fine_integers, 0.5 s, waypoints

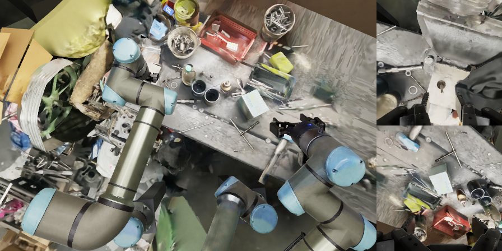R 376 -336 427, 47 -1 -88, -2 100 -2, 87. L 608 155 229, 0 1 -100, 25 97 0, 44. Camera 308 -1 1229, 9 -1 -100, -10 -100 0
37551,-33577,42685,-383,26541,-210,8744,60808,15462,22915,-3968,-31117,-71,4369

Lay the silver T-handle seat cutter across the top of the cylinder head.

37552,-33577,42687,-383,26541,-210,8746,57222,33387,29183,-1196,-31382,-15,4414
